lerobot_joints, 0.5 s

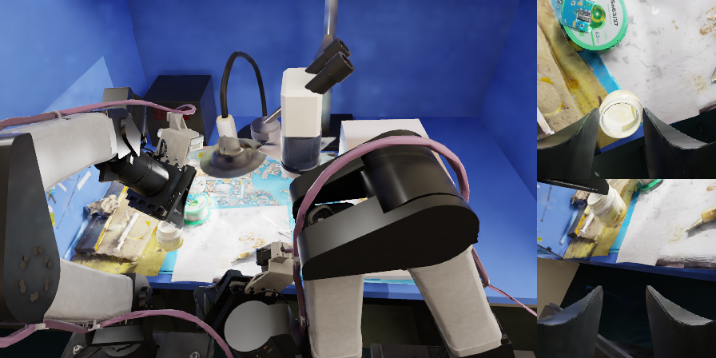R joints 98 117 23 80 64 52, 92 132 44, 83 54 -11, 37 -68 -63, 40. L joints 7 61 37 -40 16 29, 221 227 79, 46 -22 -86, -43 -90 0, 40. Camera -246 -7 557, 77 9 -63, 8 -100 -4
{"right_j1.pos": 97.7, "right_j2.pos": 117.1, "right_j3.pos": 23.0, "right_j4.pos": 80.1, "right_j5.pos": 64.1, "right_j6.pos": 52.2, "right_grip.pos": 46, "left_j1.pos": 7.3, "left_j2.pos": 60.7, "left_j3.pos": 37.4, "left_j4.pos": -40.4, "left_j5.pos": 16.2, "left_j6.pos": 29.1, "left_grip.pos": 46}

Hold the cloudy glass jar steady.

{"right_j1.pos": 97.7, "right_j2.pos": 117.1, "right_j3.pos": 23.0, "right_j4.pos": 80.1, "right_j5.pos": 64.1, "right_j6.pos": 52.2, "right_grip.pos": 46, "left_j1.pos": 18.8, "left_j2.pos": 69.8, "left_j3.pos": 43.4, "left_j4.pos": -33.8, "left_j5.pos": 19.8, "left_j6.pos": 29.3, "left_grip.pos": 32}
